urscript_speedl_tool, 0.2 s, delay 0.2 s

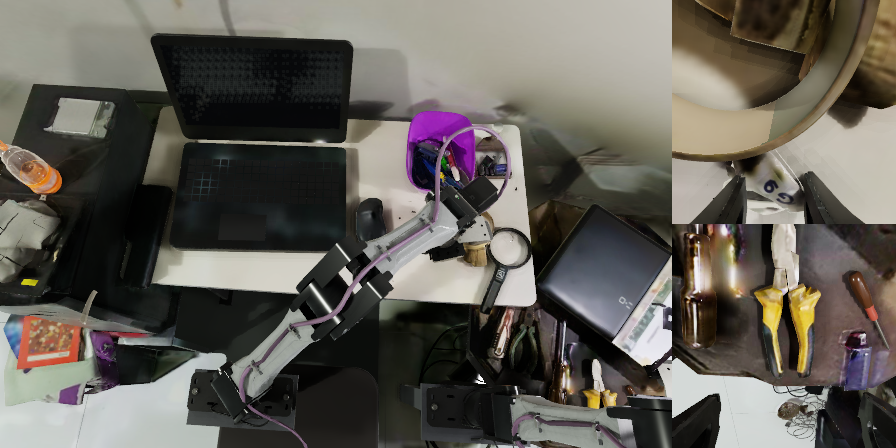R 595 853 -80, -1 100 0, 100 1 -7, 72. L 236 872 258, 18 98 4, 19 0 -98, 28. Camera 1003, 1 94 33, 100 -1 0

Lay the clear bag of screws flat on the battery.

speedl(in_tool([0.000, 0.000, 0.000, 0.00, 0.00, 0.00]), a=5) # right
rq_move(50) # right
speedl(in_tool([0.047, 0.002, -0.077, 0.04, 0.15, 0.08]), a=5) # left
rq_move(190) # left
